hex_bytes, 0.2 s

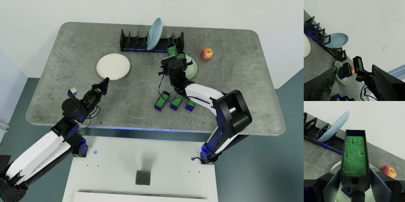R 127 737 623, 3 33 94, 92 -39 11, 40. L -185 667 438, 45 0 89, 44 -87 -22, 59. Camera 920, 2 89 46, 100 -2 0

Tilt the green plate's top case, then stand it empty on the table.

87276172086590F68FFFF800800800800800800531
